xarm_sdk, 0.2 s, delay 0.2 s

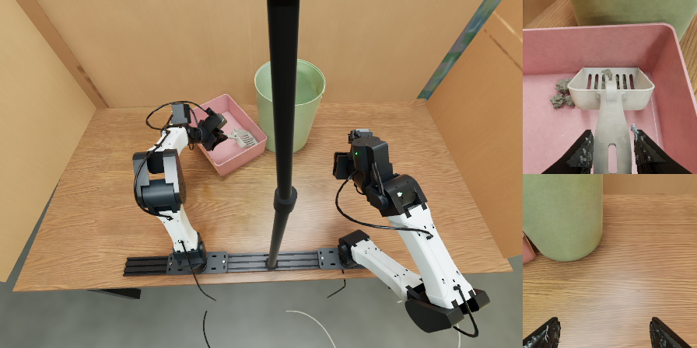R 223 -211 309, 81 -1 -58, -1 -100 0, 51. L 441 172 154, 46 -67 -59, -84 -54 -5, 21. Camera -189 48 909, 51 -2 -86, -3 -100 0
right.set_servo_cartesian([223.1, -210.6, 308.8, -179.8, -54.5, -0.6])
right.set_gripper_position(458)
left.set_servo_cartesian([440.8, 172.4, 153.6, -175.4, -54.0, -60.8])
left.set_gripper_position(193)

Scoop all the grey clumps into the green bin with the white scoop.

right.set_servo_cartesian([223.3, -210.7, 308.9, -179.8, -54.5, -0.7])
right.set_gripper_position(467)
left.set_servo_cartesian([422.3, 203.1, 135.5, -180.0, -69.4, -56.5])
left.set_gripper_position(0)
